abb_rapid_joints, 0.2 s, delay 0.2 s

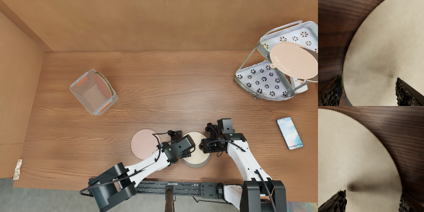R joints 3 86 37 -43 -20 -6, 202 -188 22, -3 33 -95, 14 -93 -33, 52. L joints -58 104 54 -21 6 -70, 176 -72 23, 6 -34 -94, 17 -92 35, 55. Camera 152 -10 945, 27 7 -96, 3 -100 -6
T_ROB_R: MoveAbsJ [2.6,86.3,36.9,-43.0,-19.6,-6.0], vmax, fine, tool0;
T_ROB_R: g_MoveTo 51.9;
T_ROB_L: MoveAbsJ [-58.2,103.9,54.1,-21.4,6.4,-70.0], vmax, fine, tool0;
T_ROB_L: g_MoveTo 54.5;

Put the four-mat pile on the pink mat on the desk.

T_ROB_R: MoveAbsJ [6.1,82.8,40.3,-49.5,-28.1,-2.9], vmax, fine, tool0;
T_ROB_R: g_MoveTo 51.0;
T_ROB_L: MoveAbsJ [-58.4,100.9,57.8,-25.3,8.1,-69.3], vmax, fine, tool0;
T_ROB_L: g_MoveTo 53.6;
